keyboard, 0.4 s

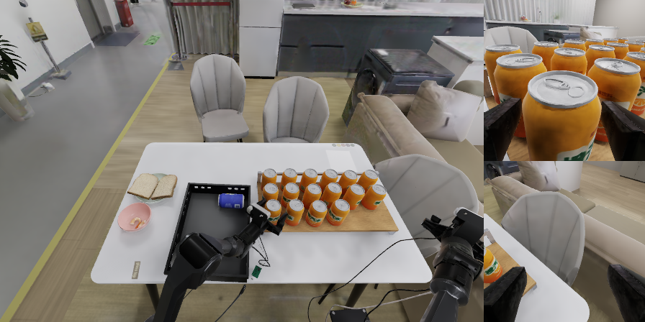R 623 604 321, 67 44 60, 68 -4 -73, 83. L 134 775 498, 64 12 76, 76 -1 -64, 83. Camera 895, 1 71 70, 100 -1 0

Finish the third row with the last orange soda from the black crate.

R> x1 L> a29 r23 s33 k1 j1
